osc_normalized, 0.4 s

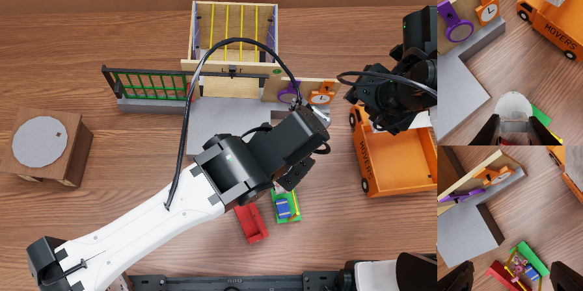R 316 -233 283, 29 13 -95, -53 -80 -28, 59. L 241 -101 264, 41 -44 -80, -70 -71 3, 18. Camera 32 31 893, 33 0 -94, -2 -100 0

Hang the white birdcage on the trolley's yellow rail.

[0.007, -0.216, 0.088, -0.132, -0.145, 0.192, -0.29, -0.086, -0.129, 0.101, 0.034, 0.067, 0.252, 0.73]
